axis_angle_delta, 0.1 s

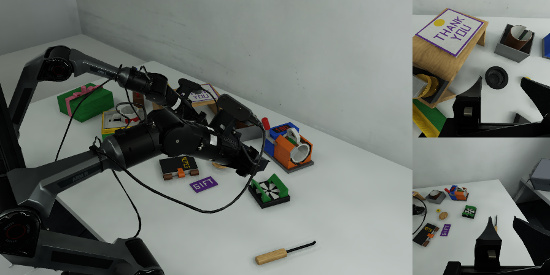R 252 -357 272, 81 -18 -56, -21 -98 1, 46. L 493 60 80, 65 0 -76, 1 -100 1, 82. Camera -274 -748 738, 60 59 -54, 70 -71 -1

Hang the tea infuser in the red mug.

right position: -0.7 -0.2 -1.0; rotation: 0.13 -0.01 -0.99 1.0; gripper: 4.7
left position: 0.0 0.2 -0.2; rotation: 0.82 0.39 0.42 0.7; gripper: 8.2
